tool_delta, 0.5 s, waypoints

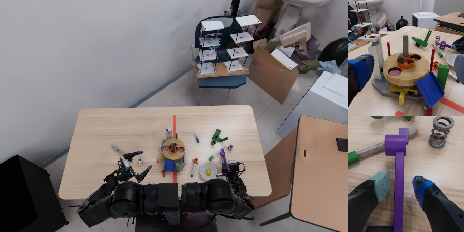R 277 1195 404, -14 44 89, 99 -1 16, 28. L -165 1019 362, 83 -7 56, 56 1 -83, 83. Camera 1224, -2 86 52, 100 2 0

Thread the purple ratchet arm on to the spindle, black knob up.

R502499509501501500472 L500500500500500500501
